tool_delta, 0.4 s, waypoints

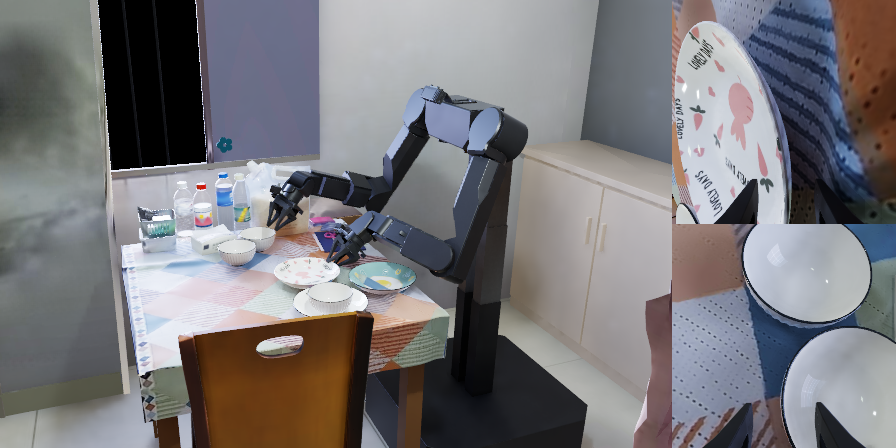R -200 696 1897, -53 73 -44, -75 -17 64, 33. L -11 762 1752, -73 63 -27, 50 76 41, 29. Camera 796, 0 34 94, 100 0 0

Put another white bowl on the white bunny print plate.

R500500500500500500501 L505503500499500500505
